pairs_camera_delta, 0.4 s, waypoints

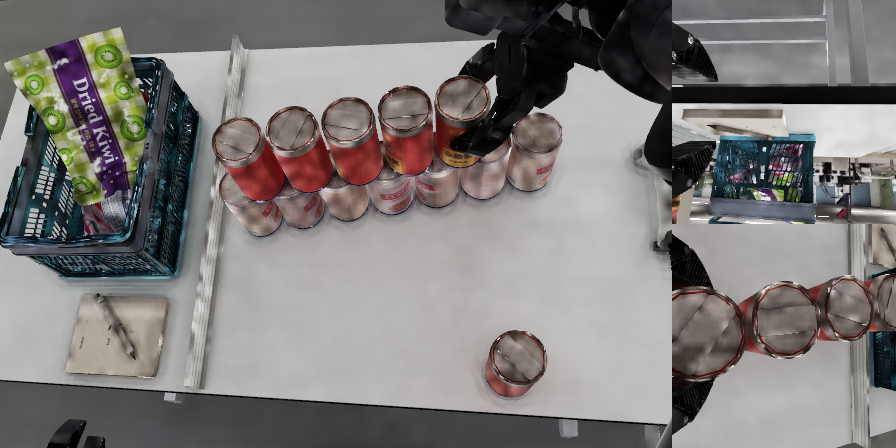R 156 -130 765, -38 32 87, 8 -93 37, 64. L -350 295 856, 12 -77 63, -13 -64 -76, 54. Camera 866, -16 -38 -91

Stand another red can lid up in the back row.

R: position x=+4 y=-15 z=-34 rotation rx=+0.1 ry=+0.0 rz=+0.0 grip=-16 | L: position x=+0 y=+0 z=+0 rotation rx=+0.1 ry=+0.0 rz=+0.0 grip=+1
